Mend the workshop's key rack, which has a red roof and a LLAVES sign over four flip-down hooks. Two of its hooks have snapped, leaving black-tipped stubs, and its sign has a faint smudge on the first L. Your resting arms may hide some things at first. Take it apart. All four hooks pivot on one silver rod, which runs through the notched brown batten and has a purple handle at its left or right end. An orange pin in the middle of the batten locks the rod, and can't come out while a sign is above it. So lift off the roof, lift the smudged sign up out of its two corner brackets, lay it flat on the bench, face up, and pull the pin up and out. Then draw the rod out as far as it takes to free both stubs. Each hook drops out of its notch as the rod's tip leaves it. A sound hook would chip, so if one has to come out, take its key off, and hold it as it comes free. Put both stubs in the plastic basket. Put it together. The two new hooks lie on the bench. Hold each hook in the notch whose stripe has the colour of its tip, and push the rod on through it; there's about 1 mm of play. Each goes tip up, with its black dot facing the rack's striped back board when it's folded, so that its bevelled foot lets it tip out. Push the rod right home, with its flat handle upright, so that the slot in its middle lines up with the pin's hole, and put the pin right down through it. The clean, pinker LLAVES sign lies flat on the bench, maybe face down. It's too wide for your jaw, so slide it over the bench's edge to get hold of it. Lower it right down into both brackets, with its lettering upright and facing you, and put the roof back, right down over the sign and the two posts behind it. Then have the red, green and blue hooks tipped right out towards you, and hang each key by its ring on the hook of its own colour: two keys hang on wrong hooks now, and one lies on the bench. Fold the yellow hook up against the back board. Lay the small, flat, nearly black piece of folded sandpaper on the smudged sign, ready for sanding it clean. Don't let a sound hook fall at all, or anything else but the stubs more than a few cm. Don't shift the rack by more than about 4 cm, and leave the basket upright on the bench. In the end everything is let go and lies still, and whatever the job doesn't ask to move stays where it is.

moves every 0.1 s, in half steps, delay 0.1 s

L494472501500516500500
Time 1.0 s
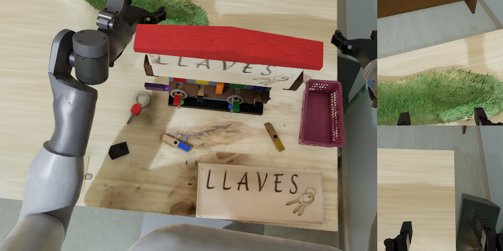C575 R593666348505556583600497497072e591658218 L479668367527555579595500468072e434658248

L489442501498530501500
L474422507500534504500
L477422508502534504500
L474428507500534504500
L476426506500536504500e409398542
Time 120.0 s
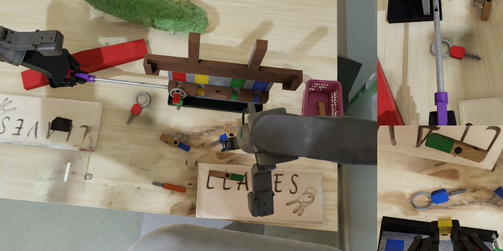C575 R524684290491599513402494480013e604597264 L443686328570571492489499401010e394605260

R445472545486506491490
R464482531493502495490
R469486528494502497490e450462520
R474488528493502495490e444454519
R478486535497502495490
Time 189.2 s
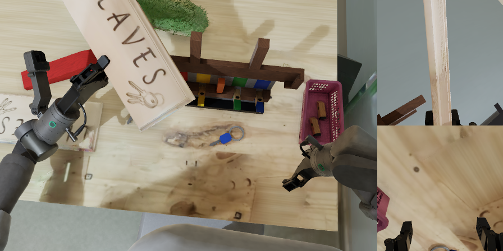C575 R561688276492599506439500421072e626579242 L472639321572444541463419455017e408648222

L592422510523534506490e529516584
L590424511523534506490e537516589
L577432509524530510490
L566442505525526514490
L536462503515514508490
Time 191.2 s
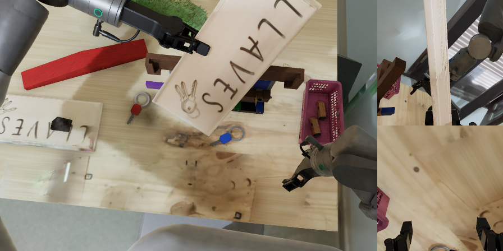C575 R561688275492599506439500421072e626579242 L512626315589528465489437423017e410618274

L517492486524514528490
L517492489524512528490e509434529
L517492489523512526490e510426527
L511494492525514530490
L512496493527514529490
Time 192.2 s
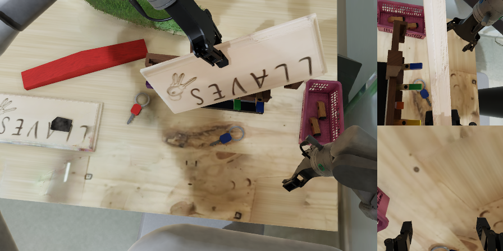C575 R561688275492599506439500421072e626579242 L518628312552581474497471404017e421587286

L508490498524512528490
L507492501525510530490e541418501
L507490501527510529490e543412495
L503490505528510531490
L503492505527512529490
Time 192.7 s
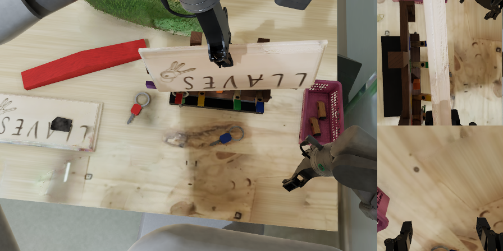C575 R561688275492599506439500421072e626579242 L520628313527596490493492401017e431571287

L504496512517508518490
L504500516506504506490e522462490
L502502521503500501490e515468490
L499498523
L501498518503500501490
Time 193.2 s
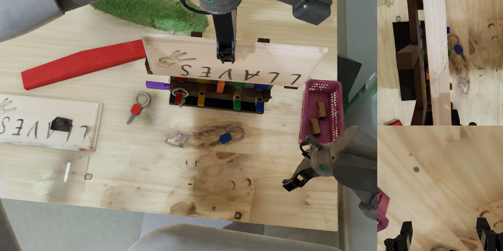C575 R561688275492599506439500421072e626579242 L520629316518598497490499400017e438562285

L503500514
L503500514501502502490e517472489
L501500511e517466486
L497494511
L498494505
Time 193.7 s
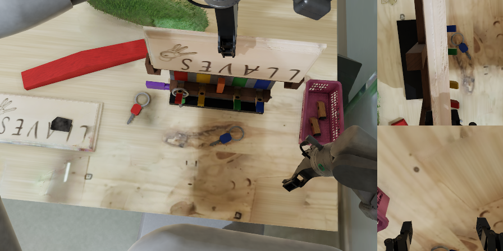C575 R561688275492599506439500421072e626579242 L520630319516599497490499401017e441558284

L503494501
L503494501
L503494501
hold
hold
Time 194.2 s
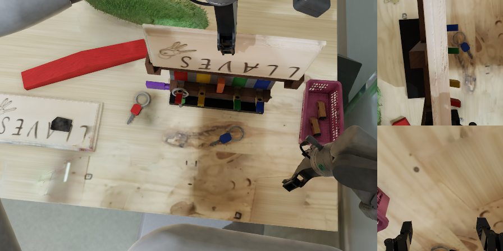C575 R561688275492599506439500421072e626579241 L521629319517599497489499401017e439558284

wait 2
R498486505499498507500 L497494470499498494490
R495472512499498514500 L496490441497496486490
R497474515501500511500 L493492445496498488490
R495470516501500511500 L497500470494494480490e450512488
R493464517499498514500 L503504485490490469490e436526487
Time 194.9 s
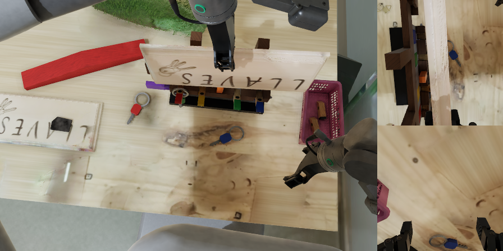C575 R560683277483598505440494420072e628578237 L521628309528596495492497400017e430562282

R494458523500498516496 L495508496491488466490
R494458523500498516500 L498510492488490465490
R492458523502500517495 L501510488487492464490
R493456524502500517500 L500510491487490464490
R493456522500498516500 L500510491487488464490e440548473
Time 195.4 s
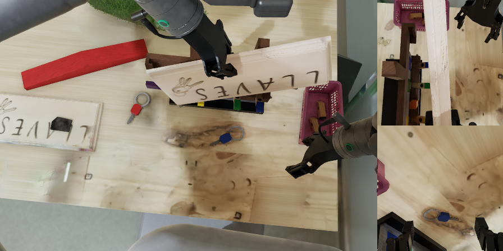C575 R558673281469595503443484419067e631576231 L522629308557581490499489401017e414573278

R494456523500498516500 L502510490488490465490e445546468
R493458522500498516500 L500510491488490465490
R493458522501498515500 L500510491487490464490
R493458524502500517495 L500510491487490464490
R493458522501500518495 L499512489488488465490
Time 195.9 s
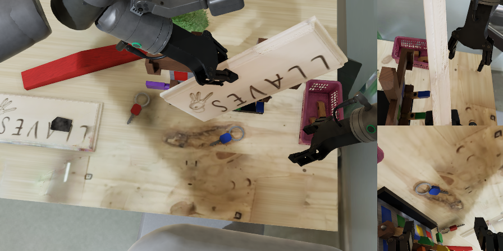C575 R555663285455589501448474419066e632575228 L523630307581557490502479402017e402585271

R495458521500498516494 L499512489488488465490
R493458522500498516500 L499512489486490465490
R493458522500498516500 L499512489486490465490
R493458522500498516500 L499512489486490465490
R493458522501498515500e502508499 L500512487486490465490
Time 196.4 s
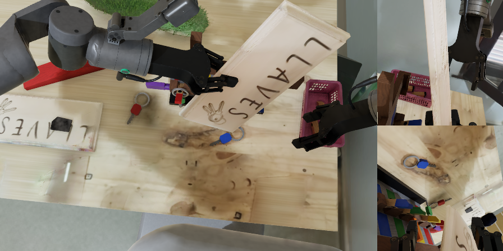C575 R554652290442581498454465418061e632574227 L523630305596527494503469405017e395594264

R493458522501498515500e503508501 L500512487486490465490
R493460520501498518495 L500514487487490466490
R493460520499498519495 L501514488488490465490
R492460518498498517494 L501512488486492465490
R492460518500498516500 L501514488486492465490
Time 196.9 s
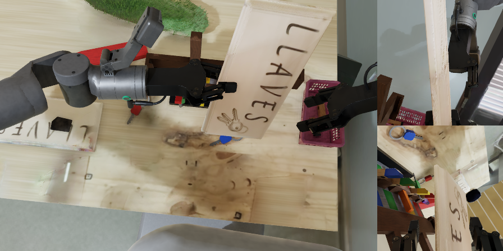C575 R552642294430571497461458418056e632575227 L523631303600495502500459409017e395602262

R492460518500498516500 L501514488487490466490e511550503
R492460518500498516500 L502514487487490466490e515556503
R492458518500498516500 L501510488487492464490
R492458518498498517500 L502510487487492464490
R492460518498498517495 L502512490487490464490
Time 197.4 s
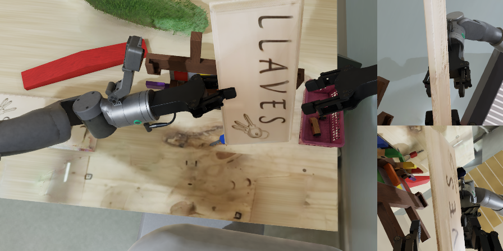C575 R550631298420560495469452418054e631575229 L523633302592464513493451413017e399614264

R492462518500498516495 L502512487487492464490
R492464515499498514495 L502512487487492468490
R494468514499498512500 L503510489490494473490
R495474512501498511500 L502506492492494477490
R495486507499498507500 L502504495495496487490
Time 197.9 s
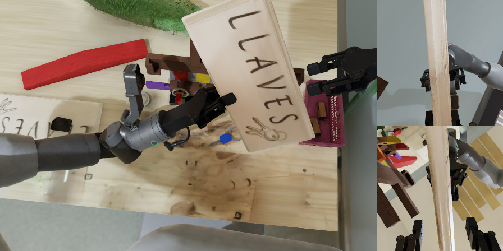C575 R549623302414550493476448418048e630575232 L523634301578442523486447417017e406627265

R496490505498498505500 L501502493497498490490
R496486505 L500500496496498488490
R497484506501500506500 L503502494495498487490e513536482
R494484506499500507500 L501502493495498487490e513538477
R496486505499498507500 L499502494495496487490
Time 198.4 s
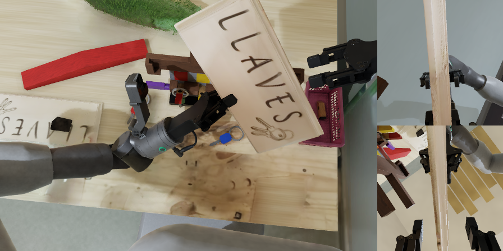C575 R548620303411545493479446418048e629575233 L523635300572436527482445418017e410633263

R496488505 L500502496496496488490
R497494504 L502500495499500494490
R498496501 L502500495
hold
L501498497
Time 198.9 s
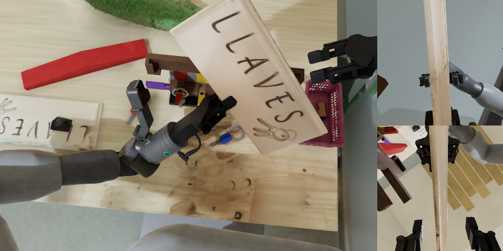C575 R548618304411544492481446418048e629575235 L523635300568433529481445419017e412637261

L501498497
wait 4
R483508498
R467518497
R460520492
R465516494
R473512496
R485508497
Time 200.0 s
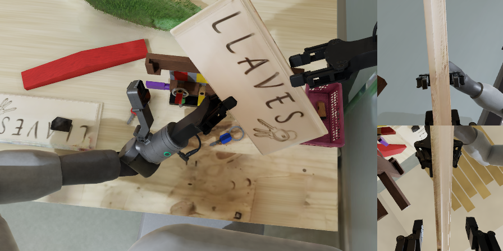C575 R540622304411544492481446418048e628576236 L523635300568433529481445419017e412637261

R487508498
R486508499
R485508497
R485506497
R485506497
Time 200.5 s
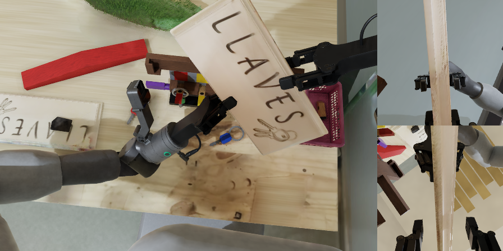C575 R537623303411544492481446418048e628576238 L523635300568433529481445419017e412637261

R485506497
R492504498499500503460
R496502497499500503460
R499502498500500500464
R499500498500500500483
